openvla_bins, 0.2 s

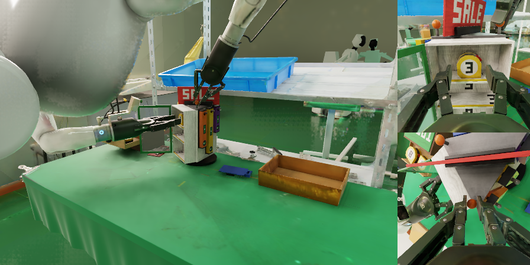R -4 -113 982, -42 74 53, 88 46 5, 16. L -88 -49 1031, 91 -19 38, 42 26 -87, 54. Camera 422, 0 -96 -28

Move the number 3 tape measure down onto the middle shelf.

128 128 128 128 128 128 40 132 128 129 128 128 128 148
